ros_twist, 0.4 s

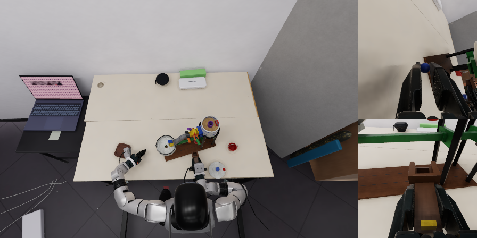R 269 -51 77, 97 13 -22, 14 -99 3, 23. L 324 257 58, 73 -59 -35, -9 -59 80, 13. Camera 20 39 1116, 44 0 -90, -2 -100 -1

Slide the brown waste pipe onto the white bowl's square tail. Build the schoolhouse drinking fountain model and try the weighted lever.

right_twist: {linear: {x: -0.003, y: 0.095, z: -0.012}, angular: {x: 0.04, y: 0.00, z: 0.15}}
right_gripper: {position: 0.011}
left_twist: {linear: {x: -0.028, y: -0.047, z: 0.027}, angular: {x: -0.39, y: -0.10, z: -0.28}}
left_gripper: {position: 0.000}
